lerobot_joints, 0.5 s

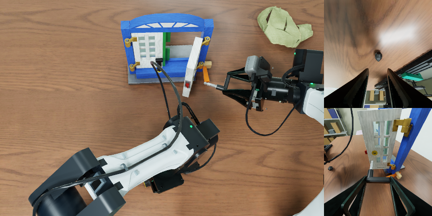R joints -5 108 56 -8 -68 -56, 382 -134 128, 28 90 -32, 95 -31 -3, 47. L joints -55 106 67 -70 -4 13, 157 60 67, -13 30 -94, -92 -39 1, 38. Camera 34 36 901, 34 0 -94, 0 -100 0
{"right_j1.pos": -5.4, "right_j2.pos": 107.9, "right_j3.pos": 56.0, "right_j4.pos": -8.0, "right_j5.pos": -68.4, "right_j6.pos": -56.0, "right_grip.pos": 52, "left_j1.pos": -54.6, "left_j2.pos": 105.9, "left_j3.pos": 67.5, "left_j4.pos": -69.7, "left_j5.pos": -4.0, "left_j6.pos": 13.0, "left_grip.pos": 41}

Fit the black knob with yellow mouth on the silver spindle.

{"right_j1.pos": -4.6, "right_j2.pos": 107.8, "right_j3.pos": 58.2, "right_j4.pos": -8.7, "right_j5.pos": -67.6, "right_j6.pos": -58.3, "right_grip.pos": 3, "left_j1.pos": -54.6, "left_j2.pos": 105.9, "left_j3.pos": 67.5, "left_j4.pos": -69.7, "left_j5.pos": -4.0, "left_j6.pos": 13.0, "left_grip.pos": 42}
